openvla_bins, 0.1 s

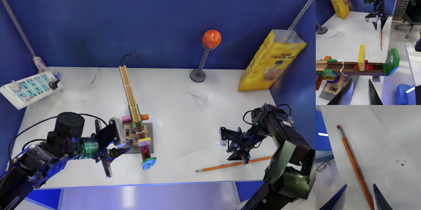R 282 197 838, -43 65 63, 16 -63 76, 35. L -92 117 626, 77 5 63, 32 83 -46, 19. Camera 853, 8 -54 -84

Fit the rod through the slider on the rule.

135 133 133 138 99 134 101 128 128 128 128 128 128 58
